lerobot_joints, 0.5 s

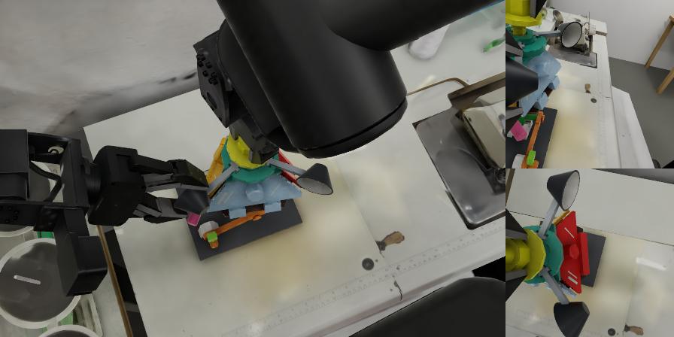R joints 40 -164 -60 -118 93 -53 -32, 355 -39 291, 4 3 -100, -98 -21 -4, 30. L joints 66 133 47 -100 1 -50 -15, 336 57 243, -22 -76 -61, -19 65 -74, 51. Camera 148 47 799, 32 -14 -94, -39 -92 0
{"right_j1.pos": 40.4, "right_j2.pos": -163.9, "right_j3.pos": -59.6, "right_j4.pos": -117.6, "right_j5.pos": 93.2, "right_j6.pos": -53.1, "right_j7.pos": -31.5, "right_grip.pos": 28, "left_j1.pos": 66.0, "left_j2.pos": 132.6, "left_j3.pos": 47.2, "left_j4.pos": -100.0, "left_j5.pos": 0.6, "left_j6.pos": -49.9, "left_j7.pos": -14.7, "left_grip.pos": 48}

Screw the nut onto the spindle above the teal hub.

{"right_j1.pos": 43.2, "right_j2.pos": -163.0, "right_j3.pos": -61.6, "right_j4.pos": -117.7, "right_j5.pos": 94.6, "right_j6.pos": -55.5, "right_j7.pos": -30.9, "right_grip.pos": 0, "left_j1.pos": 66.0, "left_j2.pos": 132.6, "left_j3.pos": 47.2, "left_j4.pos": -100.0, "left_j5.pos": 0.6, "left_j6.pos": -49.9, "left_j7.pos": -14.7, "left_grip.pos": 10}
